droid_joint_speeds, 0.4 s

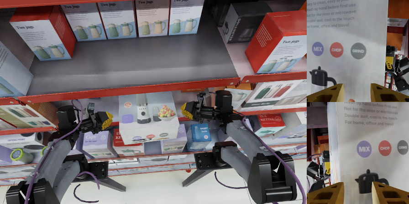R joints 1 51 17 -7 -58 54, 212 -167 127, 39 85 -35, -15 -31 -94, 23. L joints 3 48 15 -11 61 -52, 201 175 123, 40 -85 -33, 16 -29 94, 22. Camera -155 -6 840, 51 -3 -86, -8 -100 -2

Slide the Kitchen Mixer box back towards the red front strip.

[0.55, -0.64, 0.17, -0.87, 0.51, 0.28, 1.00, -0.48, -0.57, 0.22, -0.93, -0.45, -0.16, 1.00]
